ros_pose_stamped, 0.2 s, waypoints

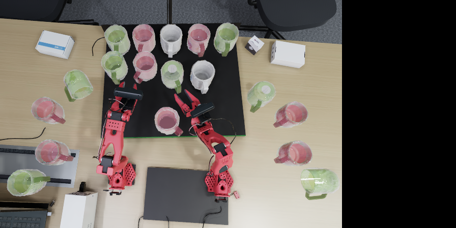R 296 -28 112, 88 47 -7, 47 -88 -1, 36. L 291 162 182, 84 -9 -53, -12 -99 -1, 35. Camera 2 0 919, 25 1 -97, 6 -100 0
right_pose: {position: {x: 0.2963, y: -0.0278, z: 0.1120}, orientation: {x: -0.711, y: -0.173, z: -0.660, w: 0.169}}
right_gripper: {position: 0.0361}
left_pose: {position: {x: 0.2905, y: 0.1622, z: 0.1815}, orientation: {x: 0.872, y: -0.054, z: 0.486, w: 0.024}}
left_gripper: {position: 0.0349}

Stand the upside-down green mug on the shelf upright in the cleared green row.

right_pose: {position: {x: 0.3001, y: -0.0291, z: 0.0995}, orientation: {x: -0.714, y: -0.173, z: -0.657, w: 0.168}}
right_gripper: {position: 0.0359}
left_pose: {position: {x: 0.2906, y: 0.1641, z: 0.1829}, orientation: {x: 0.872, y: -0.054, z: 0.486, w: 0.024}}
left_gripper: {position: 0.0357}
